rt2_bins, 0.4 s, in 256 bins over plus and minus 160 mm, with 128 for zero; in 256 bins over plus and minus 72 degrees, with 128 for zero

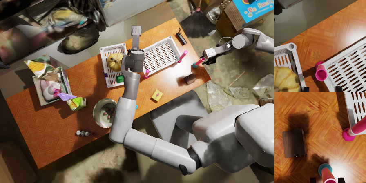R 358 -177 145, 7 46 -89, 99 -17 -1, 31. L 577 168 215, 41 -23 -88, -50 -87 0, 38. Camera 280 312 1258, 8 -4 -100, -46 -89 0

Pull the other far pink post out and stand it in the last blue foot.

0 155 142 184 129 127 126 138 128 128 128 128 128 128 117
